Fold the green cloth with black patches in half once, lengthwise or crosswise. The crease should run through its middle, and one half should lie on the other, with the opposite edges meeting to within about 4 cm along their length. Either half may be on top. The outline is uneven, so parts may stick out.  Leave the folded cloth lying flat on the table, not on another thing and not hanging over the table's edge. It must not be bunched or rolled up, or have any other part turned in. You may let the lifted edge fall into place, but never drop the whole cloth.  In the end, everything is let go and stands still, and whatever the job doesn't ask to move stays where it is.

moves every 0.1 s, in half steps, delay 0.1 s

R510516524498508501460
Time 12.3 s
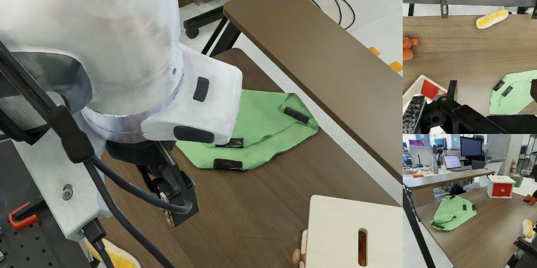C552 R487634336501598518444486581089e384522287

R519530548496514501460
R528542569496520501460
R537550583495524504470
R542554587495526504481
R546552586495526504491
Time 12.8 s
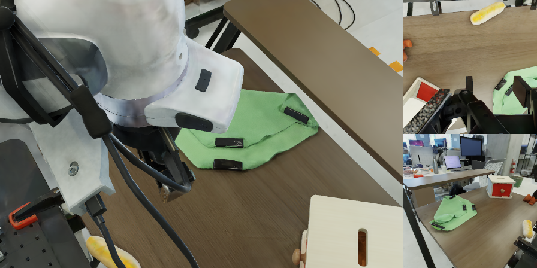C552 R489640345502599515452488587044e390522293

R548554586497526503500
R548554586497526503500
R547554584496526501500
R547556584496528501500
R547560584494528502500
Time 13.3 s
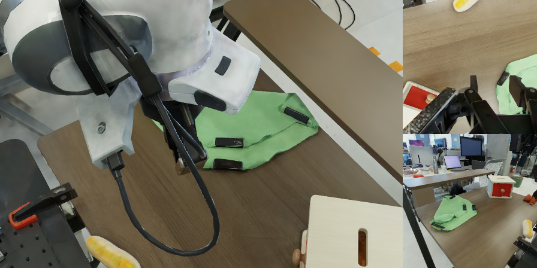C552 R494650359502599511466490594045e404523304

R546560580494526502500
R546564580494526502500
R547566577494526502500
R546566574494526500500
R546570572494526500500
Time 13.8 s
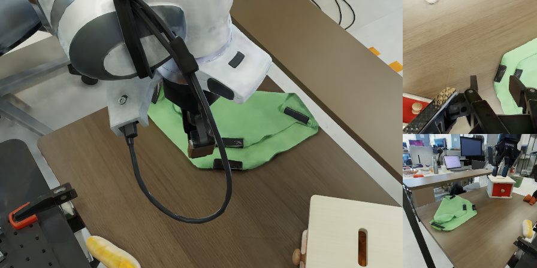C552 R499662372501600508482492598045e417529316

R543574570494526500500
R542576568494524500500
R541580563494524500500
R541584558494526500500
R540586554494526500500
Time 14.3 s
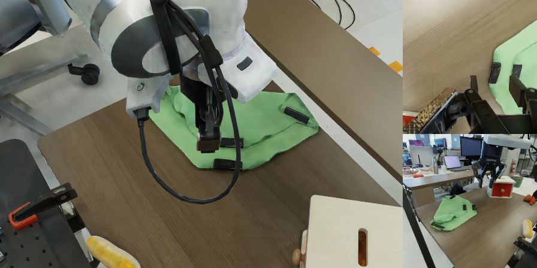C552 R503674382500600505495495600045e426536326

R537590543491526499500
R534590535493524498500
R530584528493522498500
R526568521495518497500
R524556516497512499500
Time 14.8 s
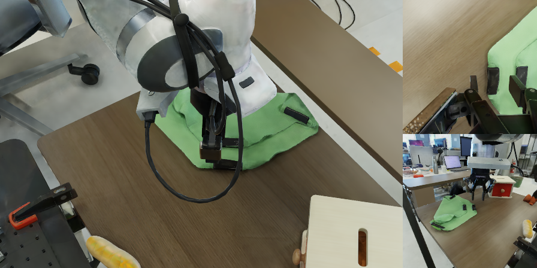C552 R506691388499600501510500599045e434548337

R521544512499508498500
R518536511499506498500
R516530510
R514526510
R513520508
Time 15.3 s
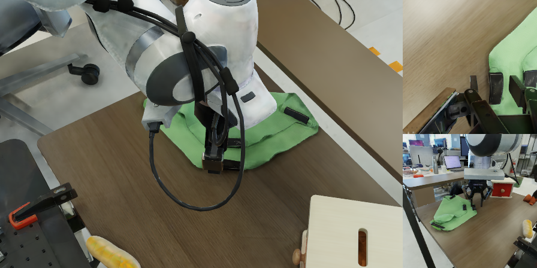C552 R507698389498600499512501599045e437553340

R511518509
R511518509
R511520509
R511516509
R511512509
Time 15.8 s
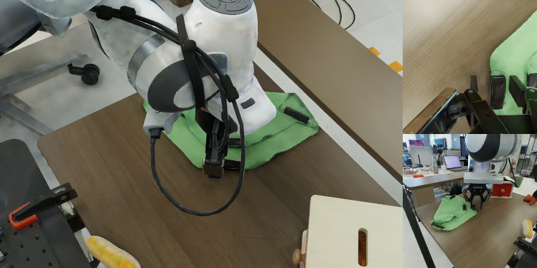C552 R507702389499600499512501599045e439555341

R509506510
R509504510
R509502510
R509502510
R509502508
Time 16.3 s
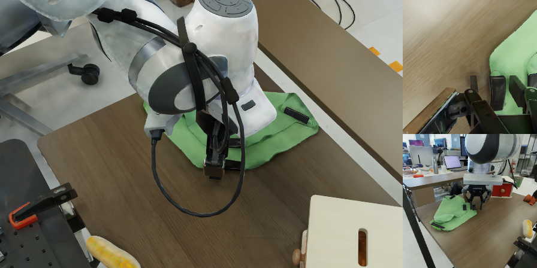C552 R508702389499600500513501599045e439556342

R506502505
hold
hold
hold
hold
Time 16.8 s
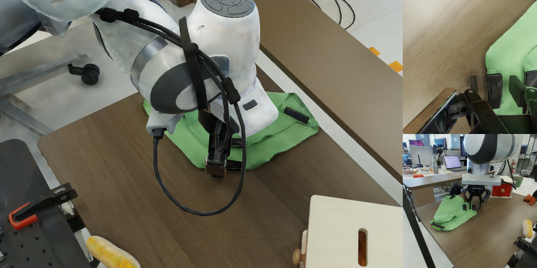C552 R508702390499600500514500599045e439556342

hold
hold
hold
R499500498500500500460
R499500498500500500460
R497500499500500500460
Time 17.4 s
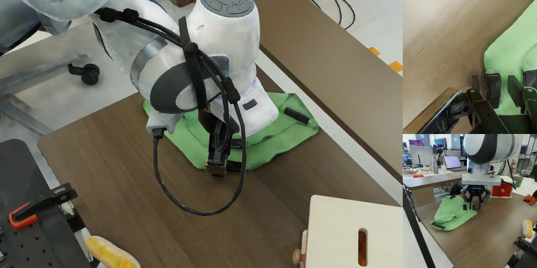C552 R509702390500600500514500599030e439556342

R497502497500500500470
R492506496500500500480
R489506499501498502491
R491506499501500502491
R491504499501500502491
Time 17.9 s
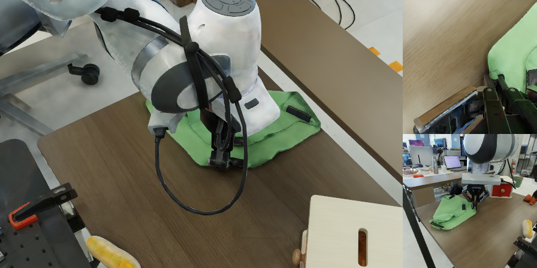C552 R509702390500600500514500599009e439556342

R491504499
R491504499
R491504499
R491504499
R489470470484498503491
R485438444470498505491
R480406416456500507491
R485378404450500507491
R493350418447502506491
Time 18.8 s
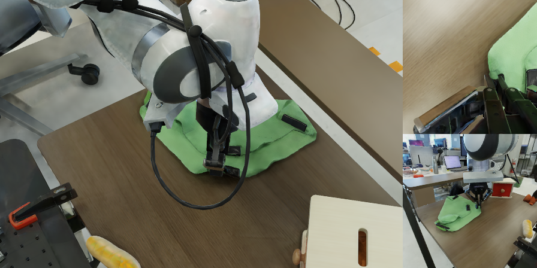C552 R506696382496599484513516598009e435554344

R500334435449502504491
R512372490451502503491
R520418536453500502491
R528460554460500500491
R538498568470500497491
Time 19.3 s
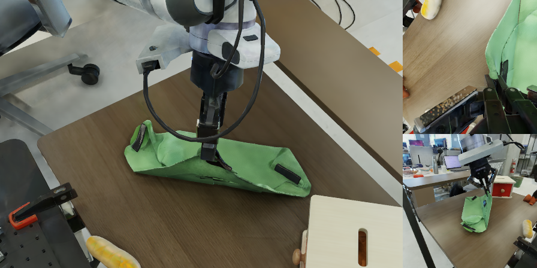C552 R502678380491591459511542590009e429552347

R546522572480500496491
R549528575486502494491
R543514558490502495491
R540516561492504496491
R534514561495504497491
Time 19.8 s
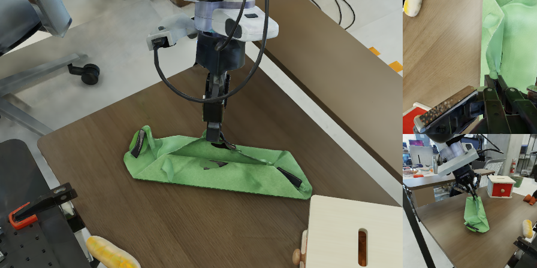C552 R506686392493587452510548587009e432566356

R532514563496504499491
R531514557
R528504542
R527504531
R527500525497506499491
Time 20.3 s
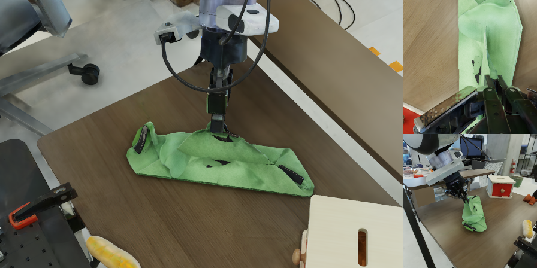C552 R507692401493587451509549586009e434577360

R524496522497506499491
R522496518
R522496518
R522498518
R521500521
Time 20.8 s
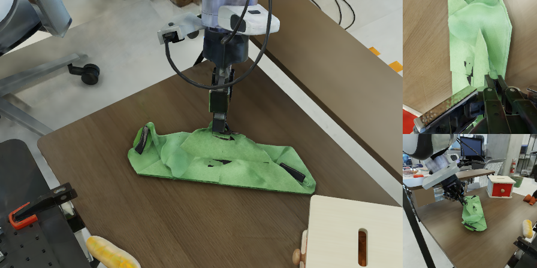C552 R508694403493586449509551585009e435583362

R521504521503506497491
R521504521503506497491
R519504519503506497491
R518502517503506497491
R517502515506506498491
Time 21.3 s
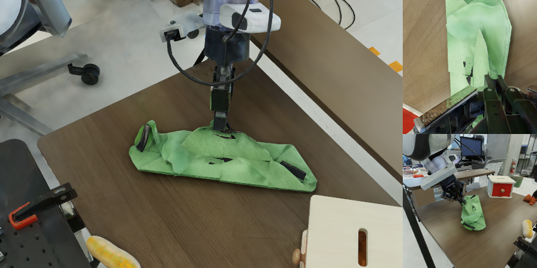C552 R508695404493585448509552585009e436586362

R517502515506506498491
R517502514506506498491
R517502514505506496491
R517502514505504496491
R517502514505504496491
R517502514503504497491
R515502514503504497491
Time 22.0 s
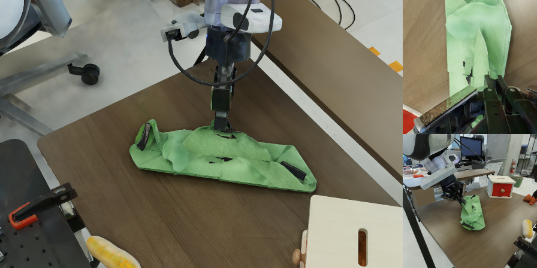C552 R509695404492586449510551585009e436586362

R514502512503504497491
R514502510503504497491
R514500510503504497491
R514500510
R514500510
R511500509
R511500509
R511500509
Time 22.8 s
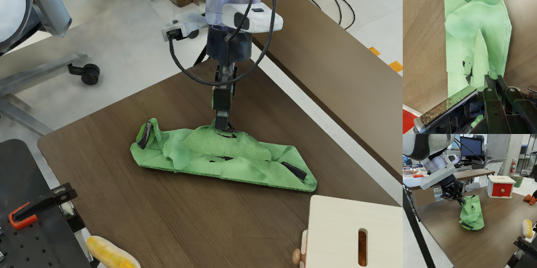C552 R509695405493586449510551585009e436587362

R511500509
R511500507
R509500508
R508500506
R508500506
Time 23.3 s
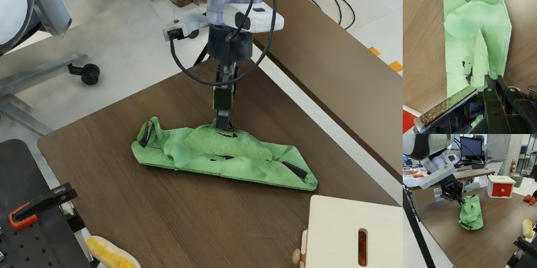C552 R510695405493586450511551586009e437587362

R508500506
R508500506
R508500504
R506500505
R505500503
R505500503
R505500503
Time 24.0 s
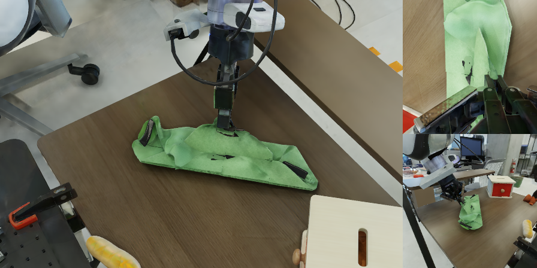C552 R510695406493586450511550586009e437588362

R505500503
R505500503
R505500503
R505500503
R505500503
R505500503
R503500503
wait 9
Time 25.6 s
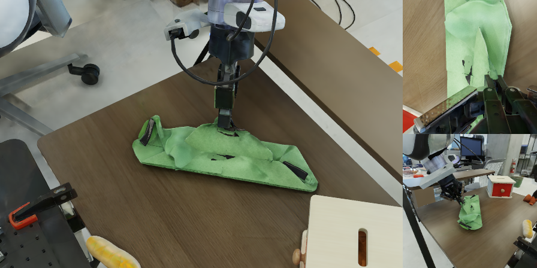C552 R510695406493587450512550586009e437588362

hold
hold
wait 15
R501500497500500500536
R501500497500500500536
R501500496500500500534
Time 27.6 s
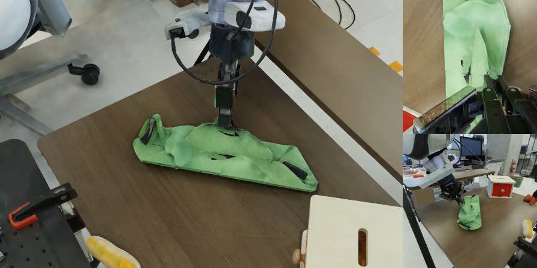C552 R510696406492587451512550586021e437588362

R503492497500498500524
R504486501500498500514
R504482501
R502484499
R501488496
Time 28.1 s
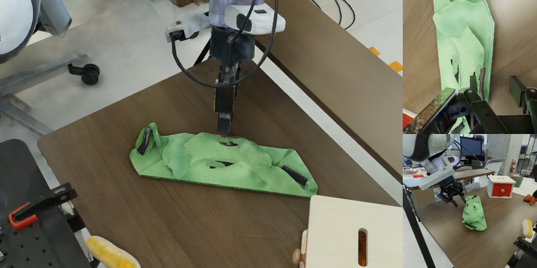C552 R511696407493587451513549586045e438589362

R498490492
R498492492
R498492492
R498492492
R495494491
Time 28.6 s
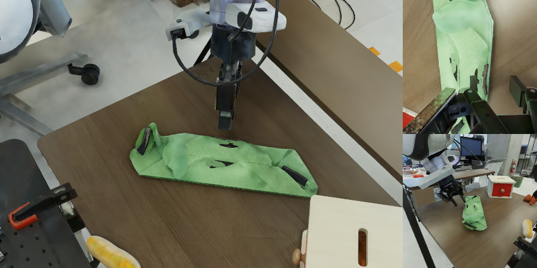C552 R511695407493587451512549586045e437588361

R496462489512500498500
R496458489514500498500
R495424485530500495500
R487402473542500495500
R478386457553500494500
